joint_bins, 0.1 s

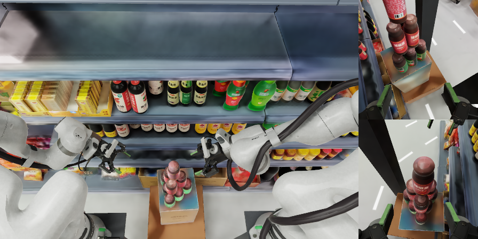R joints -52 63 49 -159 -18 186 -95, 281 -65 -12, -13 75 -65, 99 17 0, 80. L joints 64 59 -40 -141 9 150 133, 315 257 -94, -29 -70 -66, -92 38 0, 80. Camera -119 24 1025, 52 -2 -85, -1 -100 2

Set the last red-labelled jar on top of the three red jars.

128 128 128 128 128 128 128 237 128 128 128 128 128 128 128 239
